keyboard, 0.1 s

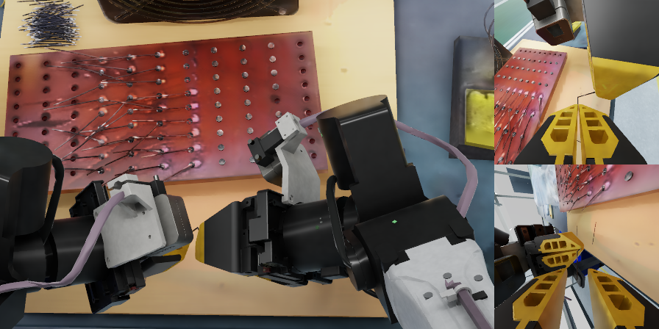R -88 757 149, -86 50 -1, 50 86 1, 26. L -127 777 167, 75 61 25, 29 3 -96, 0. Camera 864, -8 95 29, 100 8 0

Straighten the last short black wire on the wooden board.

R> x26
